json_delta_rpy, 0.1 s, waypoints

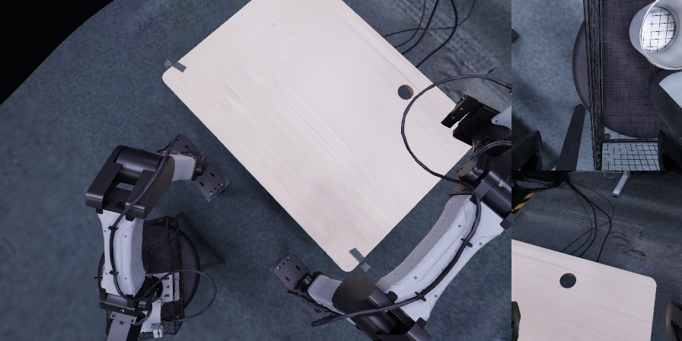R 489 -159 328, 79 27 -55, 31 -95 -1, 97. L -271 39 43, -5 -9 -99, -80 60 -1, 75. Camera 13 -14 913, 12 13 -99, 73 -68 0

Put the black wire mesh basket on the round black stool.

{"right": {"position": {"x": 0.2, "y": 0.1, "z": -0.2}, "rotation": {"roll": 0.0, "pitch": -0.2, "yaw": 0.0}, "grip": 1.00}, "left": {"position": {"x": -5.3, "y": -0.9, "z": 7.1}, "rotation": {"roll": -0.6, "pitch": 0.7, "yaw": 0.5}}}
